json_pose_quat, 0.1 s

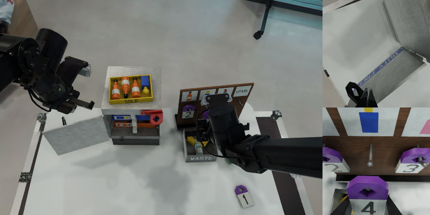R 377 -169 120, 76 6 -65, 8 -100 0, 34. L 369 200 220, 21 -9 -97, -40 -92 0, 0. Camera -28 -5 780, 57 -3 -82, -4 -100 1
{"right": {"position": [0.377, -0.169, 0.120], "rotation": [0.018, -0.907, -0.038, -0.419], "gripper": 0.034}, "left": {"position": [0.369, 0.200, 0.220], "rotation": [0.023, 0.972, -0.204, 0.114], "gripper": 0.000}}

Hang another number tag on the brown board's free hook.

{"right": {"rotation": [0.017, -0.907, -0.036, -0.420], "gripper": 0.000}, "left": {"position": [0.369, 0.200, 0.219]}}
